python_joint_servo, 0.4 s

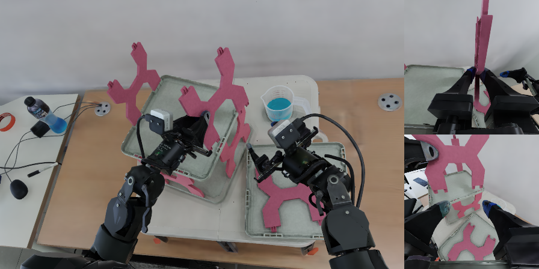R joints 12 47 -15 96 50 31 -18, 363 -115 286, 66 70 -25, 72 -69 -2, 66. L joints -16 -12 26 111 -30 11 31, 384 2 349, 88 -48 -9, -44 -86 24, 8. Camera -3 -203 993, 44 27 -86, 14 -96 -23
right.servo_j([0.206, 0.819, -0.265, 1.682, 0.872, 0.541, -0.319])
right.gripper.move(0.066)
left.servo_j([-0.276, -0.217, 0.447, 1.943, -0.523, 0.195, 0.533])
left.gripper.move(0.008)

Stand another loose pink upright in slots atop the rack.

right.servo_j([0.245, 0.799, -0.402, 1.570, 0.687, 0.563, -0.130])
left.servo_j([-0.275, -0.136, 0.597, 1.778, -0.210, 0.327, 0.340])
left.gripper.move(0.000)
